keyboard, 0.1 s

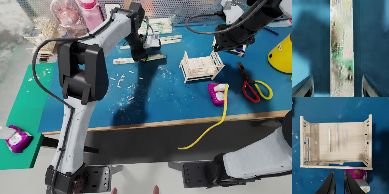R 254 354 354, -5 95 32, 99 0 15, 13. L -11 516 466, 28 94 21, 18 17 -97, 56. Camera 543, 0 91 42, 100 0 0

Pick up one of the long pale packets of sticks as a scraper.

R> x1 L> f2 x1
